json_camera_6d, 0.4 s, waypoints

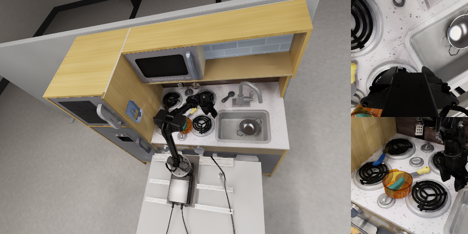R 184 -16 981, 45 45 77, 69 36 -62, 42. Camera 988, -28 -48 -83
{"arm": {"position": [0.184, -0.016, 0.981], "rotation": [0.563, -0.813, 0.151, 0.693, 0.364, -0.622], "gripper": 0.042}}

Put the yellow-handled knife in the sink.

{"arm": {"position": [0.084, -0.056, 1.035], "rotation": [0.664, -0.721, 0.197, 0.694, 0.497, -0.520], "gripper": 0.043}}
